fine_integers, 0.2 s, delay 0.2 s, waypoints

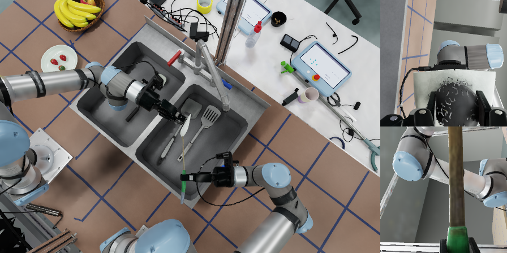R 430 -249 293, -62 76 19, -14 12 -98, 22. L 584 -106 290, 15 -98 -15, 14 -13 98, 40. Camera 492 -229 976, 13 12 -98, 64 -77 -1
43039,-24921,29298,-13345,-4494,5974,2215,58433,-10616,28993,17030,2333,245,3983

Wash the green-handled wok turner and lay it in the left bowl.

43031,-24944,29267,-13346,-4554,5930,0,59549,-10418,28806,17026,2335,211,0
